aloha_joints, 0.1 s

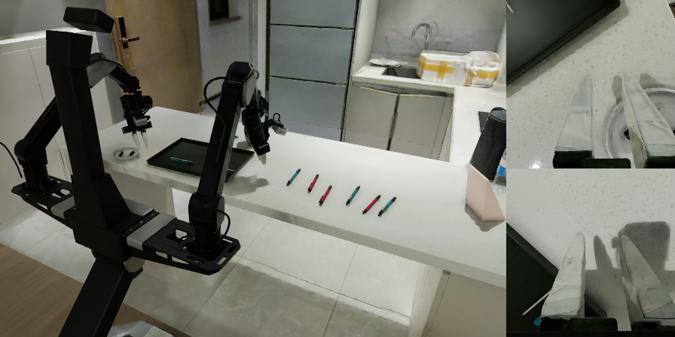R joints 13 133 -91 30 -9 53, 461 -250 67, 30 -7 -95, -63 -76 -15, 26. L joints -5 140 -101 59 -23 115, 373 238 58, -20 -40 -89, -89 45 0, 22. Camera -577 -764 662, 78 41 -48, 47 -88 0
[-0.082, 2.446, -1.765, 1.027, -0.406, 2.012, 0.22, 0.232, 2.323, -1.594, 0.516, -0.161, 0.921, 0.26]

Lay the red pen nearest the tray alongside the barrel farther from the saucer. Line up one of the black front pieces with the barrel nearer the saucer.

[-0.017, 2.424, -1.736, 1.066, -0.348, 2.173, 0.24, 0.121, 2.318, -1.599, 0.514, -0.101, 0.686, 0.26]
